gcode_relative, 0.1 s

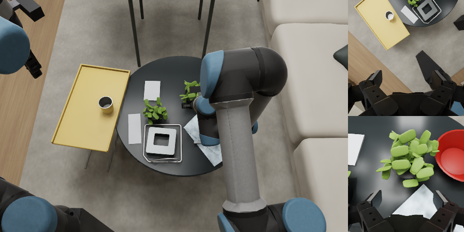R 569 -130 101, 50 4 -87, 8 -100 0, 85. L 334 347 703, 0 2 -100, -69 -73 -1, 85. Camera -114 -2 1284, 47 -2 -88, 0 -100 2

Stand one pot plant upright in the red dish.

T1 G91 G1 X5.4 Y0.3 Z-12.0
